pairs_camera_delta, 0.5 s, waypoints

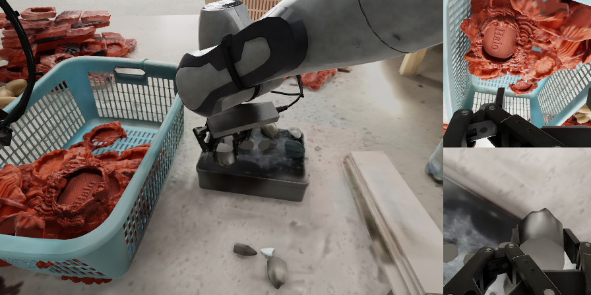R 8 16 738, 3 73 68, -93 27 -25, 51. L -348 -8 434, -3 35 94, -100 5 -5, 88. Camera 672, 0 -75 -66

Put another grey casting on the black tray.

R: position x=-24 y=-13 z=+60 rotation rx=-1.3 ry=+5.1 rz=+6.9 grip=-39
